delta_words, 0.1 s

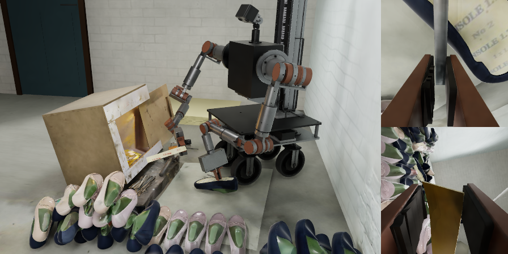R -40 733 1682, 17 -5 -98, -18 -98 2, 27. L 153 892 1640, 29 94 -17, 87 -18 46, 8. Camera 1012, 0 34 94, 100 0 0

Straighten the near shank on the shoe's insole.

R right 1 down 2 away 1 tipaway 0 close 5 L right 13 up 5 away 12 tipnear 3 ccw 13 close 6
